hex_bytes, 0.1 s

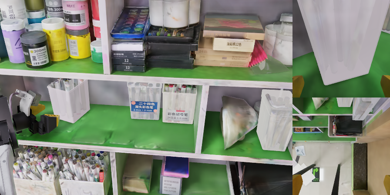R 362 261 451, 6 88 47, 99 -1 -11, 94. L -341 570 863, 65 16 74, 75 1 -66, 88. Camera 624, 0 51 86, 100 0 0

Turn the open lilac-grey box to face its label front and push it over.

8008008008008008000007F98378487F180E7EC125
